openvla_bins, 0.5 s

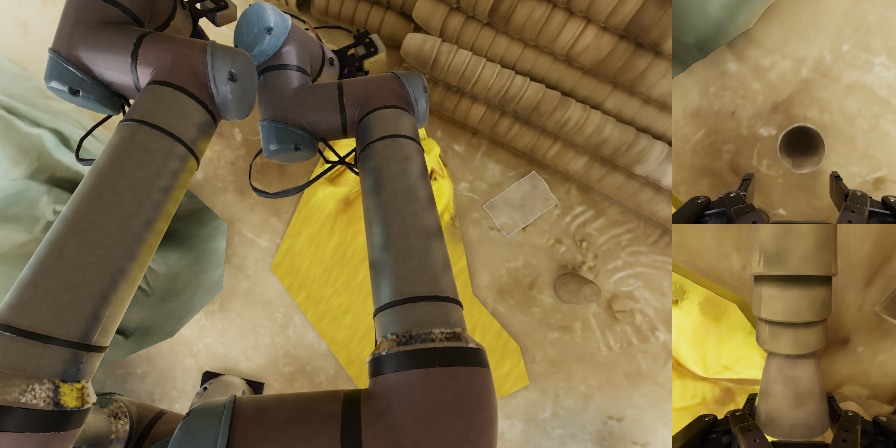R 74 -232 686, 57 4 82, 2 -100 3, 65. L -215 -261 650, 12 9 99, -28 -95 12, 73. Camera 744, -9 -4 -100

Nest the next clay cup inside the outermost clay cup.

124 127 105 134 152 87 190 145 132 112 117 136 129 213
